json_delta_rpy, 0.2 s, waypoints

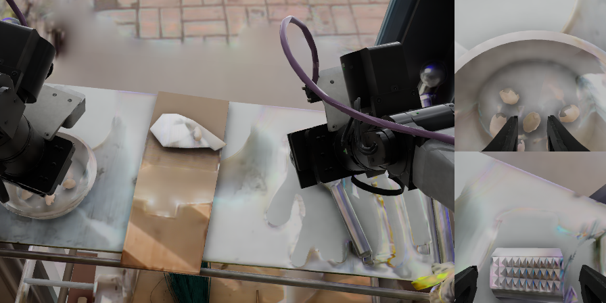R 456 -194 37, 52 15 -84, 28 -96 1, 79. L 430 165 24, 26 -10 -96, -41 -91 -1, 21. Camera -6 2 714, 56 -8 -82, -5 -100 6

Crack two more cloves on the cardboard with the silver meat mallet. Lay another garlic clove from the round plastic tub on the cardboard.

{"right": {"position": {"x": 0.1, "y": 2.0, "z": -20.0}, "rotation": {"roll": -0.5, "pitch": 2.0, "yaw": -0.2}, "grip": 0.87}, "left": {"position": {"x": 0.0, "y": 0.0, "z": -6.0}, "rotation": {"roll": -0.2, "pitch": 1.0, "yaw": -0.3}, "grip": 0.25}}
